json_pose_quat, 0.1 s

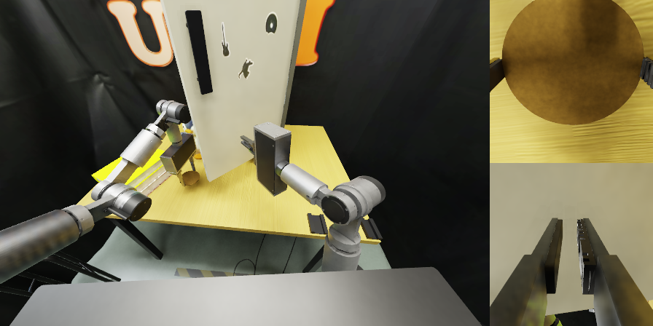R 544 -12 302, 87 46 -16, -14 -7 -99, 10. L 632 234 62, -1 1 -100, 96 -27 -1, 88. Base. Head -2 42. Camera 142 -3 578, 74 -2 -67, -4 -100 -1
{"right": {"position": [0.544, -0.012, 0.302], "rotation": [0.554, -0.652, 0.394, -0.335], "gripper": 0.010}, "left": {"position": [0.632, 0.234, 0.062], "rotation": [0.005, -0.797, -0.604, 0.001], "gripper": 0.088}, "base": [0.000, 0.000, 0.000], "head": [-0.033, 0.731]}

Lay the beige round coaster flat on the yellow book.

{"left": {"position": [0.633, 0.233, 0.109], "rotation": [0.002, -0.823, -0.568, -0.001], "gripper": 0.084}}
